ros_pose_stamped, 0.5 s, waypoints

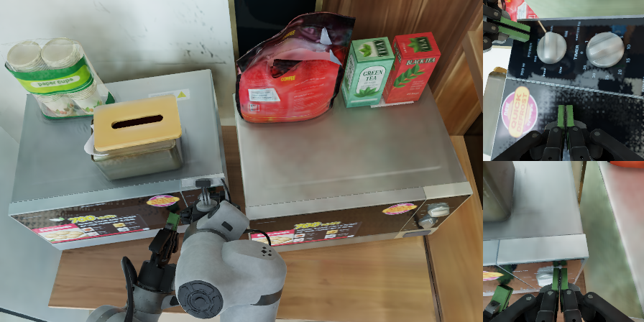R 482 460 264, 60 47 -65, 61 -79 0, 0. L 414 541 175, 92 22 33, 33 5 -94, 0. Camera 236 157 1122, 37 31 -88, 55 -83 -6
right_pose: {position: {x: 0.4818, y: 0.4596, z: 0.2639}, orientation: {x: -0.858, y: -0.296, z: -0.397, w: 0.134}}
right_gripper: {position: 0.0000}
left_pose: {position: {x: 0.4137, y: 0.5405, z: 0.1753}, orientation: {x: -0.461, y: 0.351, z: -0.514, w: 0.633}}
left_gripper: {position: 0.0000}

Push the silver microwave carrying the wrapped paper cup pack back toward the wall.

right_pose: {position: {x: 0.5003, y: 0.4771, z: 0.2620}, orientation: {x: -0.854, y: -0.297, z: -0.405, w: 0.135}}
right_gripper: {position: 0.0004}
left_pose: {position: {x: 0.4318, y: 0.5515, z: 0.1897}, orientation: {x: -0.447, y: 0.345, z: -0.509, w: 0.650}}
left_gripper: {position: 0.0002}
